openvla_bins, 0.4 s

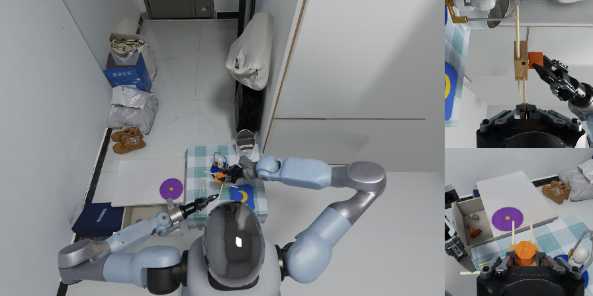R -8 144 1183, -66 20 72, 32 -79 52, 32. L -23 234 1155, 89 -39 23, -1 -54 -84, 3. Camera 1327, -2 -54 -84

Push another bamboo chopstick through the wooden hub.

127 129 127 128 128 128 0 130 124 131 128 128 128 0
